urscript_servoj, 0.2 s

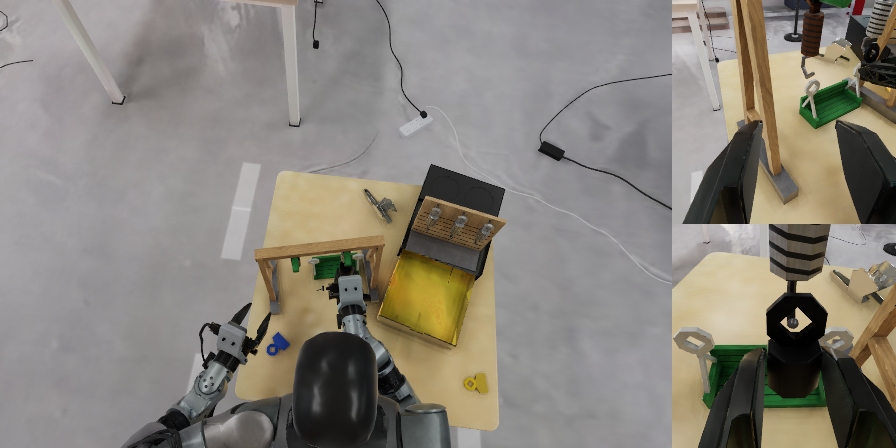R joints -25 1 31 -22 14 44 -33, 329 -1 105, 94 16 -30, 17 -99 0, 28. L joints 62 77 14 -41 -50 -35 7, 206 181 162, 91 -38 -18, -39 -92 1, 42. Camera 9 22 1073, 42 1 -91, 7 -100 2
servoj([-0.4280, 0.0223, 0.5339, -0.3898, 0.2493, 0.7639, -0.5710]) # right
rq_move(168) # right
servoj([1.0775, 1.3441, 0.2486, -0.7212, -0.8785, -0.6063, 0.1190]) # left
rq_move(124) # left

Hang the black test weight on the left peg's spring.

servoj([-0.4030, 0.0133, 0.5514, -0.4516, 0.2497, 0.8042, -0.5854]) # right
rq_move(255) # right
rq_move(123) # left
